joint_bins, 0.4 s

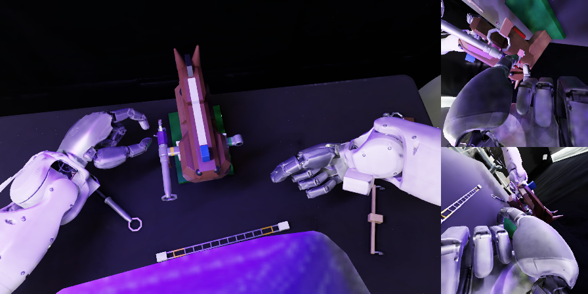R joints 85 -51 -26 76 14 30 -25, 410 -127 114, -29 95 4, -10 -8 99, 0, tips -41 -88 187, -40 -96 192, -27 -77 97, -7 -80 92, 12 -87 82. L joints 43 -45 36 80 -89 -8 11, 529 117 140, 16 -81 -56, 99 12 11, 19, tips -45 77 188, -43 109 193, -27 81 96, -7 82 90, 12 88 79. Camera 173 13 798, 42 -6 -91, -13 -99 0

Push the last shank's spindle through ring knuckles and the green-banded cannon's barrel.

147 134 107 118 119 137 130 0 128 128 128 128 128 128 128 128 128 128 128 128 128 128 128 128 128 128 128 128 128 128 60 128 128 128 128 128 128 128 128 128 128 128 128 128 128 128
